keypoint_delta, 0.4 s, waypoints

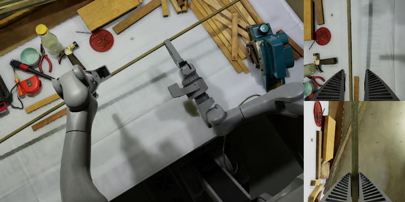R 62 1231 544, -52 -16 84, 0 -98 -19, 15. L -219 1177 343, -3 97 23, 51 21 -83, 49. Camera 1381, 0 97 24, 100 0 0

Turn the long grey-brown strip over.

R499499500500482496500512501 L486585537508500489503503497
